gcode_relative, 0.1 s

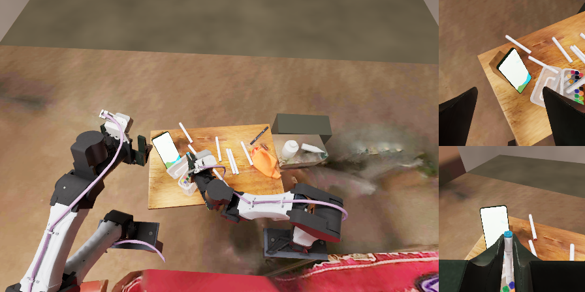R 227 85 226, 86 51 8, 52 -85 -9, 9. L 238 243 284, 87 -28 -40, -31 -95 0, 83. Camera -116 -26 954, 47 2 -88, 5 -100 1

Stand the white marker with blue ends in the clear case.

T1 G91 G1 X-0.2 Y0.0 Z-2.3 A0.0 B0.0 C0.0 S0.0
T2 G91 G1 X0.0 Y0.0 Z0.0 A0.0 B0.0 C0.0 S83.7
